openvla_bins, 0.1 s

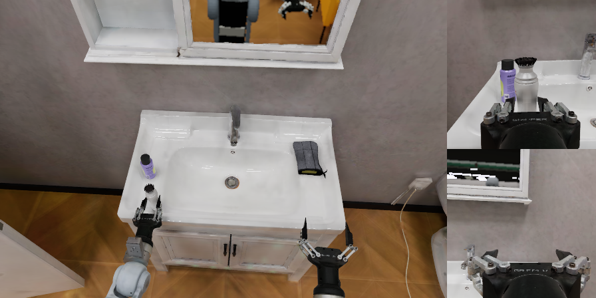R 270 188 858, 12 -84 53, 99 8 -10, 101. L -247 171 1140, 6 -71 70, 100 5 -3, 41. Camera 1051, 0 -57 -82

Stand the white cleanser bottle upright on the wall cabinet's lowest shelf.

128 128 128 128 128 128 255 128 127 126 129 128 128 0
